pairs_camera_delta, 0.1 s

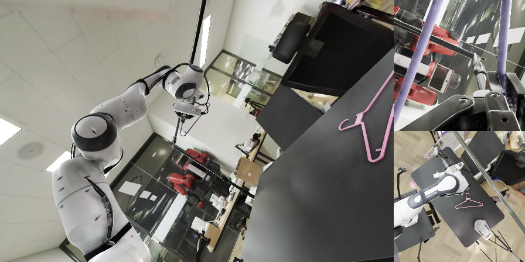R -84 -66 960, -23 63 74, -97 -23 -11, 6. Camera 378, -85 -49 19

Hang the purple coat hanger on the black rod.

position x=+12 y=-13 z=+16 rotation rx=-1.8 ry=+1.8 rz=+0.3 grip=-6
